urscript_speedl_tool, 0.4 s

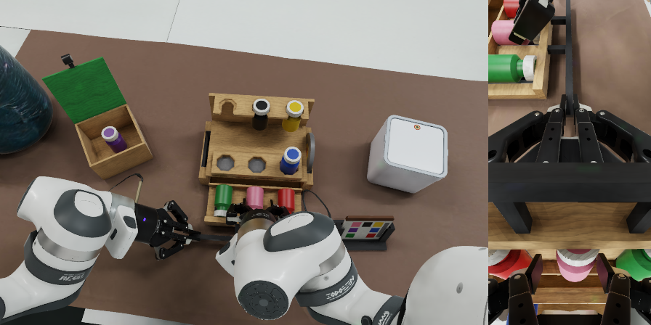R 44 732 233, 3 76 65, -100 -1 6, 63. L -106 738 155, 74 67 -5, -7 0 -100, 11. Camera 777, 1 91 42, 100 -1 0

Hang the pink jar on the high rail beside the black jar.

speedl(in_tool([0.000, 0.000, -0.002, 0.00, 0.00, 0.00]), a=5) # right
rq_move(71) # right
speedl(in_tool([0.000, 0.000, 0.000, 0.00, 0.00, 0.00]), a=5) # left
rq_move(255) # left
